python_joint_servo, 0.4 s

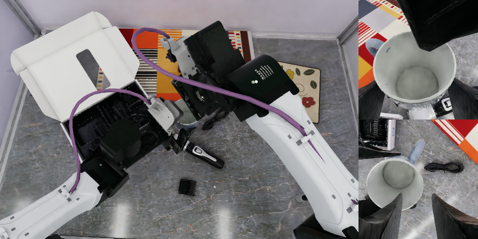R joints 36 117 127 -69 -2 -4, 367 -23 230, 38 34 -86, 67 -75 0, 36. L joints -37 87 44 32 10 2, 348 7 174, 66 -73 -18, -74 -68 0, 71. Camera 129 8 757, 35 2 -94, 4 -100 0
right.servo_j([0.633, 2.041, 2.214, -1.213, -0.039, -0.072])
right.gripper.move(0.036)
left.servo_j([-0.645, 1.516, 0.768, 0.567, 0.183, 0.033])
left.gripper.move(0.071)

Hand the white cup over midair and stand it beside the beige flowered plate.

right.servo_j([0.633, 2.037, 2.177, -1.177, -0.032, -0.069])
left.servo_j([-0.648, 1.520, 0.767, 0.559, 0.174, 0.032])
left.gripper.move(0.030)
